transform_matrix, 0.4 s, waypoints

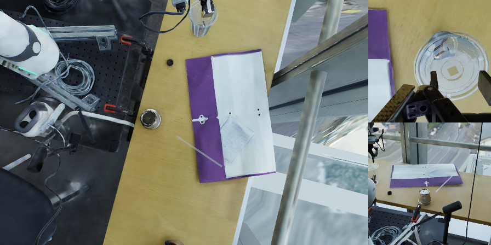R 529 260 159, 0 0 -100, -38 93 0, 50. Camera 569 -139 867, -1 4 -100, 97 25 0
matrix: -0.925 -0.379 -0.004 0.529 -0.379 0.925 -0.004 0.260 0.005 -0.003 -1.000 0.159; gripper: 0.050

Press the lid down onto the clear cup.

matrix: -0.925 -0.379 -0.003 0.530 -0.379 0.925 -0.004 0.261 0.004 -0.002 -1.000 0.149
